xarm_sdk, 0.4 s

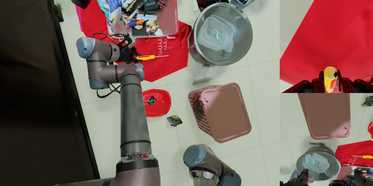R 371 -283 413, 49 -4 -87, 3 100 -3, 87. L 684 70 21, -5 -72 -69, 100 -8 0, 26. Camera 521 153 654, -6 -7 -100, -20 -98 8
right.set_servo_cartesian([371.0, -282.9, 412.8, -177.9, 29.5, 179.4])
right.set_gripper_position(846)
left.set_servo_cartesian([683.8, 69.7, 21.5, 179.9, 46.0, 85.6])
left.set_gripper_position(252)

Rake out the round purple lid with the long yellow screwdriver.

right.set_servo_cartesian([371.1, -282.9, 412.9, -177.9, 29.5, 179.4])
left.set_servo_cartesian([683.5, 68.6, 22.0, 179.9, 46.0, 85.6])
left.set_gripper_position(639)
